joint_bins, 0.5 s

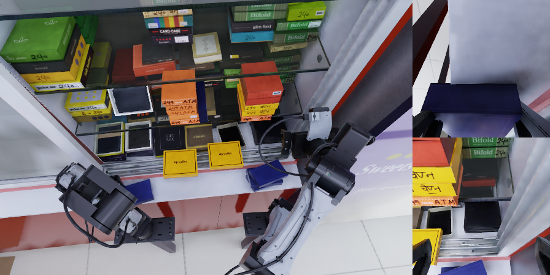R joints -41 40 66 -66 -35 -27, 193 -271 314, 85 2 -53, 3 -100 2, 98. L joints 54 81 37 -60 17 -48, 122 316 23, 10 -36 -93, 97 24 1, 68. Camera -147 15 896, 50 -2 -87, -5 -100 -1

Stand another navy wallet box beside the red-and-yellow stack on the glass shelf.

128 128 128 128 128 128 255 130 109 146 92 128 131 156
